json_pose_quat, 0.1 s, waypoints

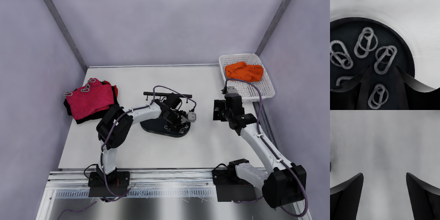R 286 -264 144, 73 -1 -69, 0 -100 1, 60. L 261 -49 40, -6 -59 -81, -100 7 3, 33. Camera -177 13 955, 52 1 -86, -1 -100 -2
{"right": {"position": [0.286, -0.264, 0.144], "rotation": [0.005, 0.919, 0.002, 0.395], "gripper": 0.060}, "left": {"position": [0.261, -0.049, 0.040], "rotation": [0.236, 0.652, -0.692, 0.201], "gripper": 0.033}}

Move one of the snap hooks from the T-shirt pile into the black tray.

{"right": {"position": [0.285, -0.264, 0.144], "rotation": [0.002, 0.918, 0.006, 0.395]}, "left": {"position": [0.259, -0.042, 0.047], "rotation": [0.238, 0.655, -0.691, 0.192]}}
